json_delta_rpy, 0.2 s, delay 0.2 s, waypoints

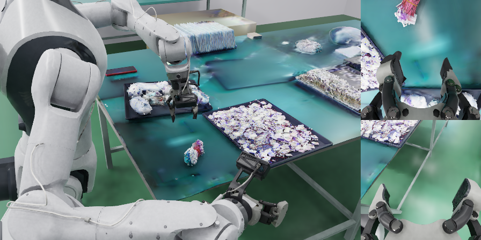R 383 -495 124, 85 39 -34, 42 -91 0, 121. L 376 -46 107, 5 -23 -97, -92 36 -13, 66. Camera -28 -928 690, 35 78 -52, 91 -40 0

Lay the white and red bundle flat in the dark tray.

{"right": {"position": {"x": -0.1, "y": -0.3, "z": -0.5}, "rotation": {"roll": 0.3, "pitch": -0.3, "yaw": -0.2}}, "left": {"position": {"x": -14.5, "y": -84.1, "z": 2.8}, "rotation": {"roll": -2.0, "pitch": -1.0, "yaw": -20.7}}}
